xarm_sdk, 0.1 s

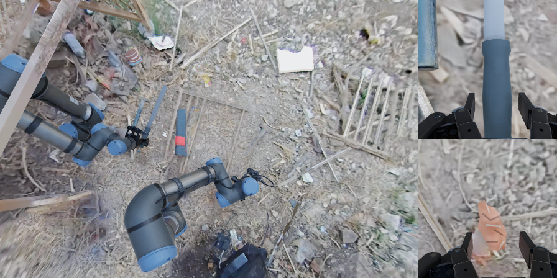R 270 -637 68, 0 0 -100, -18 -98 0, 56. L 200 18 22, 37 9 -93, 22 -98 0, 53. Camera 187 -471 1294, 18 11 -98, 53 -85 0
right.set_servo_cartesian([269.8, -637.2, 67.5, -179.8, -0.2, -10.3])
right.set_gripper_position(546)
left.set_servo_cartesian([199.5, 18.2, 22.3, -179.8, -22.1, 12.8])
left.set_gripper_position(516)

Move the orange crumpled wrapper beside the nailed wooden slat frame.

right.set_servo_cartesian([269.7, -637.4, 65.1, -180.0, -0.1, -7.4])
right.set_gripper_position(548)
left.set_servo_cartesian([195.2, 16.6, 34.8, -179.8, -22.2, 12.8])
left.set_gripper_position(512)
